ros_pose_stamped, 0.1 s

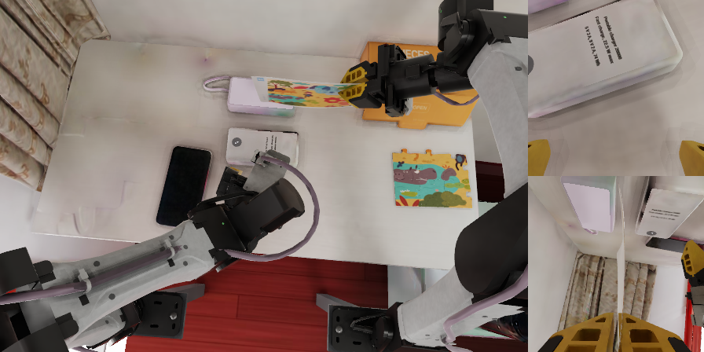R 392 -121 184, 8 79 -60, -99 -2 -17, 2. L 254 12 47, 62 -11 -78, -30 -95 -11, 84. Camera 97 -7 698, 26 2 -97, 8 -100 0
right_pose: {position: {x: 0.3919, y: -0.1212, z: 0.1839}, orientation: {x: -0.665, y: 0.599, z: 0.262, w: 0.361}}
right_gripper: {position: 0.0016}
left_pose: {position: {x: 0.2537, y: 0.0121, z: 0.0472}, orientation: {x: -0.928, y: 0.164, z: -0.335, w: 0.001}}
left_gripper: {position: 0.0840}

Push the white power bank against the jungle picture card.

right_pose: {position: {x: 0.4020, y: -0.0929, z: 0.1682}, orientation: {x: -0.642, y: 0.630, z: 0.289, w: 0.327}}
right_gripper: {position: 0.0005}
left_pose: {position: {x: 0.2573, y: 0.0162, z: 0.0489}, orientation: {x: -0.932, y: 0.088, z: -0.353, w: 0.007}}
left_gripper: {position: 0.0832}
